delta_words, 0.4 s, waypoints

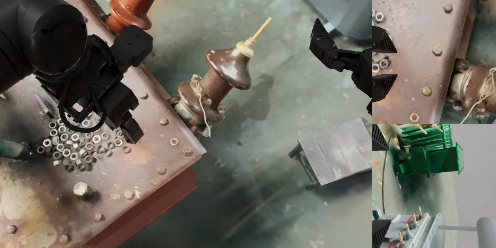R 281 530 412, -23 26 94, 97 -2 24, 108. L -124 655 231, 0 100 0, 78 0 -62, 37. Camera 670, 0 94 35, 100 0 0

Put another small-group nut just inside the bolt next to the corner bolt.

L left 1 tipaway 0 close 34
